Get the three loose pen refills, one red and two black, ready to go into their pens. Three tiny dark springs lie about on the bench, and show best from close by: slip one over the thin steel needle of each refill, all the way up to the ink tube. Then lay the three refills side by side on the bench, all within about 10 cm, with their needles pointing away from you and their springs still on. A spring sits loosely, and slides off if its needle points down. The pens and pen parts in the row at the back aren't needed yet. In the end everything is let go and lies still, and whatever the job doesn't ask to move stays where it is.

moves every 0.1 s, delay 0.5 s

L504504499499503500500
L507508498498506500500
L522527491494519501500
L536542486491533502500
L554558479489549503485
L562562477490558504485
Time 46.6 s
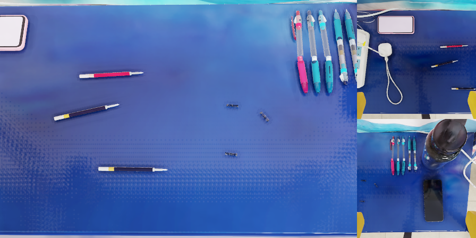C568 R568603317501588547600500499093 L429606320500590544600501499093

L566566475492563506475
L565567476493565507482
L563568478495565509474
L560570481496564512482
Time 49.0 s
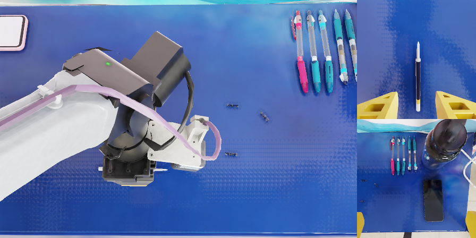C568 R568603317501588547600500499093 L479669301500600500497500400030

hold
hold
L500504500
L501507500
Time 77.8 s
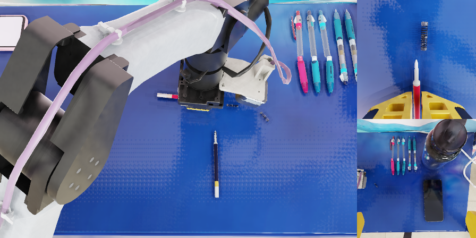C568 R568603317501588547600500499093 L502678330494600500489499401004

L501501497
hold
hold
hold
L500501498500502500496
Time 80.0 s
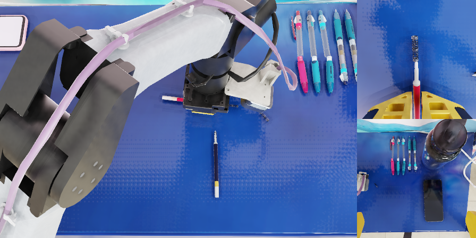C568 R568603317501588547600500499093 L504678328494600500486499401004

L509500500
L508500499500497500496
L507500499500496500496
L507501498499496500496
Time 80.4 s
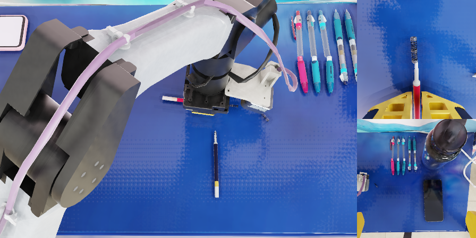C568 R568603317501588547600500499093 L504678328494600500485499401004

L506501499499496500496
L506501498499496500496
L506501497499497500496
L507501497499497500496
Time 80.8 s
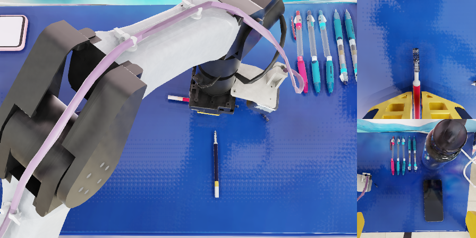C568 R568603317501588547600500499093 L507678328494600501484500401004

L505501497498497500496
L503501497498496500496
L501501497498496500496
L501501497498496500496
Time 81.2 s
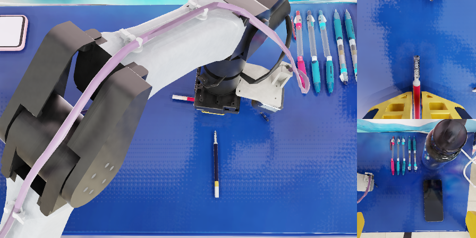C568 R568603317501588547600500499093 L508678329494600501485501401004

L501501497498496501496
L501501497498497501496
L500501496498497500496
L499501496
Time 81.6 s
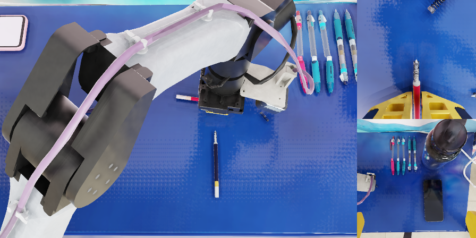C568 R568603317501588547600500499093 L510678329494600502485501401004

L499501496
L499501496
L499501496
L499501497
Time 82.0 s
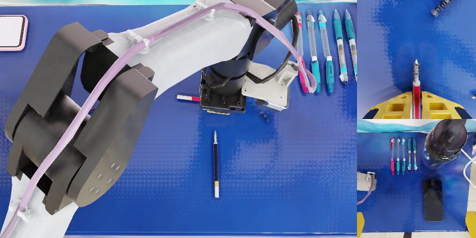C568 R568603317501588547600500499093 L510678329494600502486501401004

L499501497
L501499497498500498496
L503498498498500495496
L503487498498499487496
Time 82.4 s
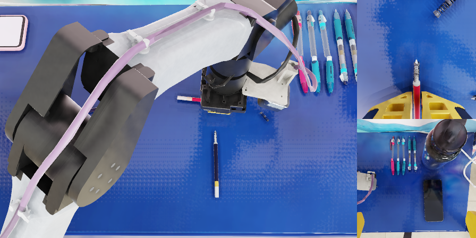C568 R568603317501588547600500499093 L510678329494600502488501401004

L503475499497497479496
L503464498499485473496
L505453503503473468496
L508448505512456463496
L511445507518442460496
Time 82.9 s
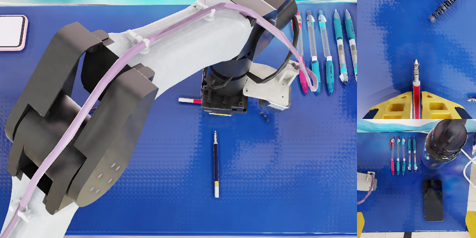C568 R568603317501588547600500499093 L511678328496600500488499401004

L511450511524432462496
L512454520529426464496
L513460524529423474496
L508462526526420482496
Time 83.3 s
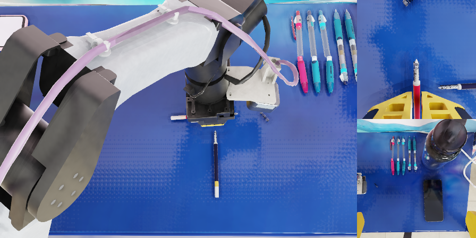C568 R568603317501588547600500499093 L508676322510599492500492400004

L502463528521424488496
L493466523515429492496
L488474518501445497496
L484486509488461501496
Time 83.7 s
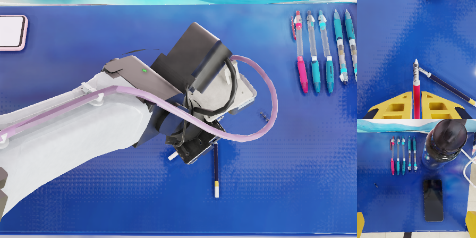C568 R568603317501588547600500499093 L504670312530593520560498420004

L481498499477476504496
L482507493470486503496
L485513487470492502496
L489515484473496501496
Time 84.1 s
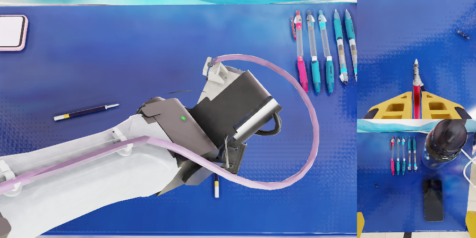C568 R568603317501588547600500499093 L507666312512589543596501471004

L495513487483499499496
L499511495492500498496
L501508502498500497496
L500510506
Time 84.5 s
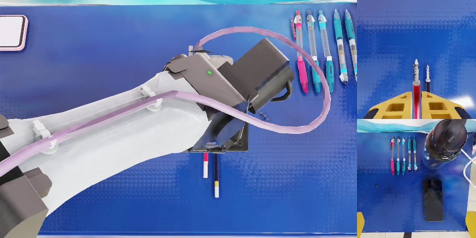C568 R568603317501588547600500499093 L503668311499598522600501496004

L500508509503501498496
L502504512505501497496
L503499514506501496496
L503497514506500497496
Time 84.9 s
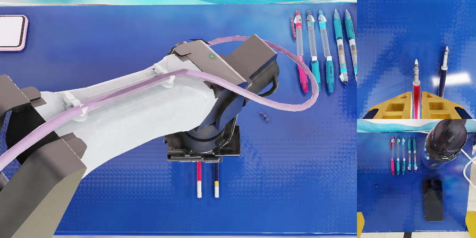C568 R568603317501588547600500499093 L501674305498600500600502499004

L502497514506501497496
L502496514506500497496
L502496513505501497496
L501496509504501498496
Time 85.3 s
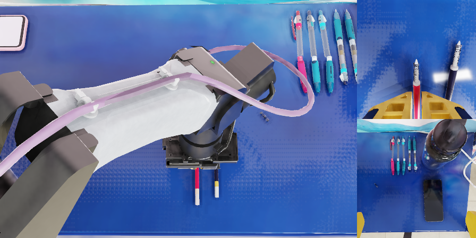C568 R568603317501588547600500499093 L500678303497600497600503499004

L501496506503501499496
L500496504
L499496503
L499496502
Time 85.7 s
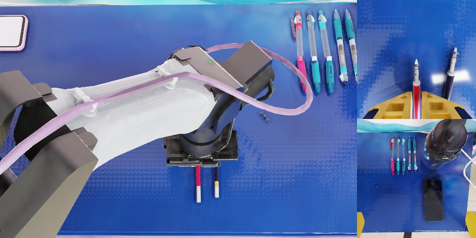C568 R568603317501588547600500499093 L501678305499600498600501499004

L499496502
L499496502
L500496501
L500497501
